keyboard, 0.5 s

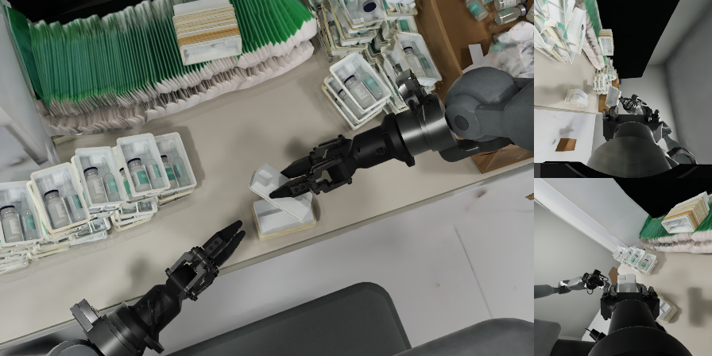R 17 1160 299, -89 37 -27, 13 77 63, 60. L -39 1106 221, 72 -4 70, -3 -100 -2, 74. Camera 1336, 0 97 26, 100 0 0

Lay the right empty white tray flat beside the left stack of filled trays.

R> r25 w3 k15 e11 j7 x2 L> d10 r1 w10 x1
